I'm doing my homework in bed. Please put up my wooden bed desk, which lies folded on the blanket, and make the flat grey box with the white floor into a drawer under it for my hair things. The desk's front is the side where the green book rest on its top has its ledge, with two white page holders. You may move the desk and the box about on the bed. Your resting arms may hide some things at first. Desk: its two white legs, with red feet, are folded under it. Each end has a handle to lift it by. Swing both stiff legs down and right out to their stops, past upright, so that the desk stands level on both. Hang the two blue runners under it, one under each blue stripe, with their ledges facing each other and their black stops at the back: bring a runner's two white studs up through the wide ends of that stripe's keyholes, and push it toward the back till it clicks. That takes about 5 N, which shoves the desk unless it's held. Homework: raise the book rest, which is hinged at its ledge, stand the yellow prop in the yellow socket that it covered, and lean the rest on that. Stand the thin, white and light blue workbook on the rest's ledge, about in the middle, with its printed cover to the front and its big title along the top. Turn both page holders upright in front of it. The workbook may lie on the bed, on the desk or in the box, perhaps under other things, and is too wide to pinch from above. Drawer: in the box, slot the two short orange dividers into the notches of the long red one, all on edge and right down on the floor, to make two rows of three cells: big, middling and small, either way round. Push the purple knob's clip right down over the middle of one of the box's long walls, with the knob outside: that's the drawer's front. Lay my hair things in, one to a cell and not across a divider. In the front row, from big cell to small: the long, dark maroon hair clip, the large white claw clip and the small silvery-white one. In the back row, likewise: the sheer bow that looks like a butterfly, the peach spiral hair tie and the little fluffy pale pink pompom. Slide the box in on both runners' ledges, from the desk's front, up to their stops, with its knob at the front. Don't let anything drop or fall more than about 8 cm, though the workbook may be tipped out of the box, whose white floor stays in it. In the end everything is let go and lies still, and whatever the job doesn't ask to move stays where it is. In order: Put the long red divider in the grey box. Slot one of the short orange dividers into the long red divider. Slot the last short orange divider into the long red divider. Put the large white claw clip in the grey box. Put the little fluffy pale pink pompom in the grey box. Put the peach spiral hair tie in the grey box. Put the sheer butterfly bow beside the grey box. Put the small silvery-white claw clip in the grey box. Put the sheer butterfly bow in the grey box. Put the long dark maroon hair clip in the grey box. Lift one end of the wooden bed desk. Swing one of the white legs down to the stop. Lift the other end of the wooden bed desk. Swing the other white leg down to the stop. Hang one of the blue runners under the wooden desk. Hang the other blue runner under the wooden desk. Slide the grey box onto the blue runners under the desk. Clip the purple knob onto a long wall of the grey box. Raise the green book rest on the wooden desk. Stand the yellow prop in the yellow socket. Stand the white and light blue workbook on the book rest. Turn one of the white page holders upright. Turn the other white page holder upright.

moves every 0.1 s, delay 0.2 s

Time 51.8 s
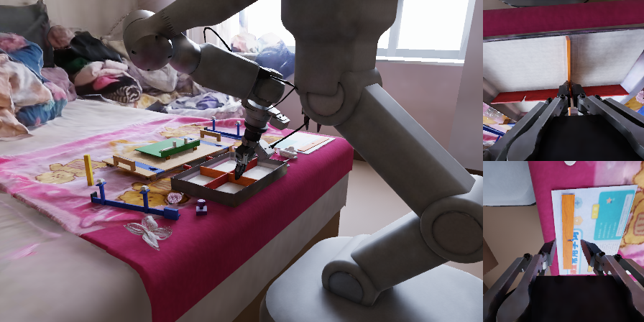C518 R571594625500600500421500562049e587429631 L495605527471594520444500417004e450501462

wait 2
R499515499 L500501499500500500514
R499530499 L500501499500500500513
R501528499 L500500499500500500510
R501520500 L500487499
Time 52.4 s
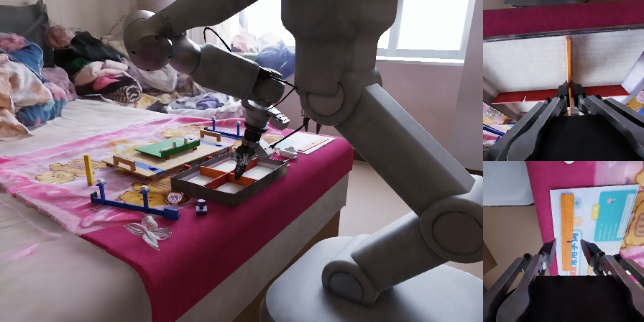C518 R570599625500600500421500562049e586432632 L495606527471594520444500417013e450501461

R499515501 L500478500
R500511500 L499478501
R500508500e503509502 L499481501
R499506500e503507502 L499484500
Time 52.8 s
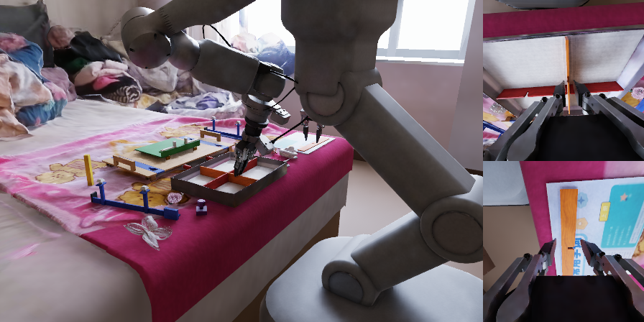C518 R571606625500600500421500562050e585440634 L495600527471594520444500417015e449499461

R500505499 L499486501
R500504500 L498488500
R500504500 L499490500e495490506
R499504500 L499491500e495490507
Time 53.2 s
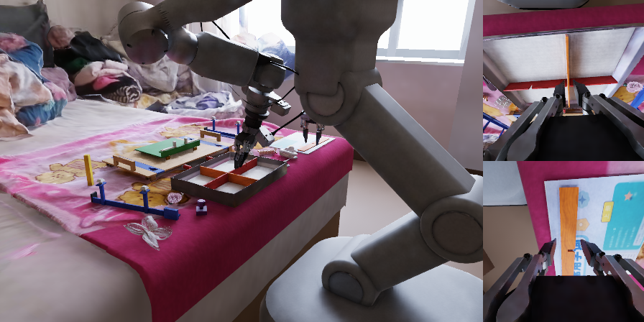C518 R571607625500600500422500562050e585442635 L496595527471594520444500417015e447497461

R500503499 L499491501
R500503500 L500491500
R499503500 L500492500
R499502500 L499495500
